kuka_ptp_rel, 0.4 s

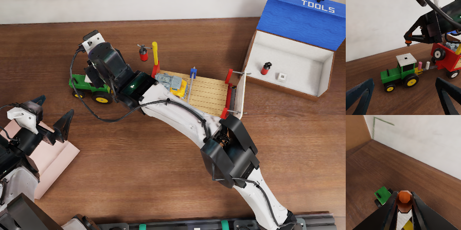R joints 48 135 118 -11 10 5, 473 228 203, 71 53 -46, 60 -80 0, 20. L joints 40 80 30 24 68 25, 332 326 191, 86 -48 -17, -49 -87 0, 89. Camera 23 28 898, 36 -2 -93, -4 -100 0

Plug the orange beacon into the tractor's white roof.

R: PTP_REL {A1 0.20, A2 0.68, A3 -1.50, A4 2.11, A5 0.17, A6 0.09}
R: GRIP(12.8)
L: GRIP(90.1)
